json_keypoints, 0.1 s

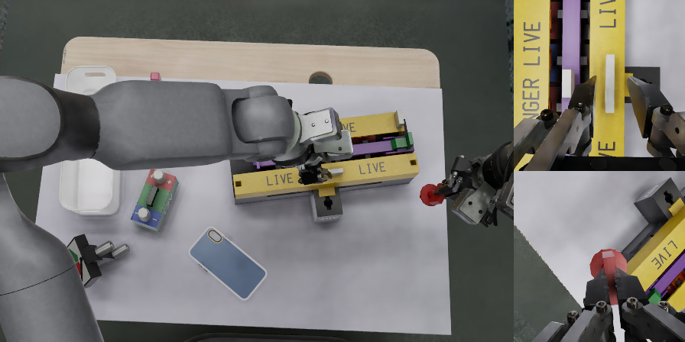R 365 -253 180, 0 31 -95, 43 86 27, 9. L 412 -70 143, 6 -42 -91, -99 -16 1, 27. Camera 108 43 1230, 26 1 -97, 4 -100 0
{"right": {"points": [365.4, -290.0, 294.6, 358.8, -265.6, 176.4, 371.4, -240.8, 184.3]}, "left": {"points": [404.9, -20.1, 251.3, 388.8, -74.1, 142.7, 435.6, -66.7, 142.4]}}

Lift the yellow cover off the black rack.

{"right": {"points": [365.5, -290.0, 294.6, 360.8, -261.8, 177.6, 369.5, -244.7, 183.1]}, "left": {"points": [404.3, -19.5, 225.1, 388.3, -72.8, 116.3, 434.0, -65.6, 115.9]}}
